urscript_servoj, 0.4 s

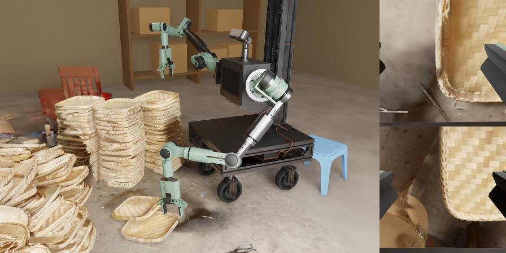R joints 84 19 -55 -107 128 105 -75, 260 -522 626, -5 -1 -100, 86 51 -5, 74. L joints 49 90 -63 -60 -25 97 -87, 490 328 115, -7 8 -99, 75 -66 -10, 75. Camera 895 1678 1094, -32 -88 -34, -94 34 0
servoj([1.4602, 0.3362, -0.9542, -1.8683, 2.2385, 1.8257, -1.3072]) # right
rq_move(4) # right
servoj([0.8497, 1.5730, -1.1010, -1.0558, -0.4341, 1.7001, -1.5128]) # left
rq_move(0) # left

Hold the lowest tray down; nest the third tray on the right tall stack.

servoj([1.4588, 0.3321, -0.9564, -1.8721, 2.2378, 1.8258, -1.3105]) # right
rq_move(0) # right
servoj([0.8476, 1.5866, -1.0628, -0.9970, -0.4254, 1.6491, -1.5794]) # left
